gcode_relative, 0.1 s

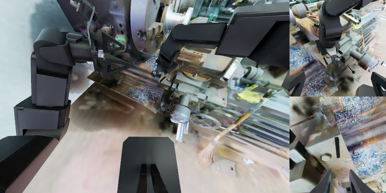R 608 -85 997, 25 -5 -97, 72 68 15, 26. L 481 101 1198, 29 -89 -35, -95 -31 -1, 100. Base. Camera 220 26 1376, 50 2 -87, 1 -100 -1

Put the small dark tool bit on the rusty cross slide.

T1 G91 G1 X1.3 Y1.2 Z-6.0 A-0.3 B0.3 C0.5 S27.6
T2 G91 G1 X0.0 Y0.0 Z0.0 A0.0 B0.0 C0.0 S99.5
